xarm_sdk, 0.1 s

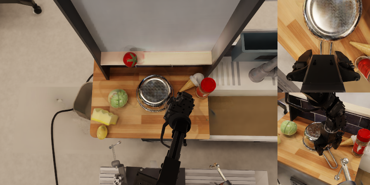R 260 -55 49, 6 10 -99, 82 -57 0, 48. Camera 149 0 785, 22 8 -97, 3 -100 -7
arm.set_servo_cartesian([259.7, -55.0, 48.9, -179.9, -6.6, 55.2])
arm.set_gripper_position(839)

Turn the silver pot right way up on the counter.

arm.set_servo_cartesian([260.7, -54.6, 42.9, -179.7, -7.4, 54.4])
arm.set_gripper_position(850)
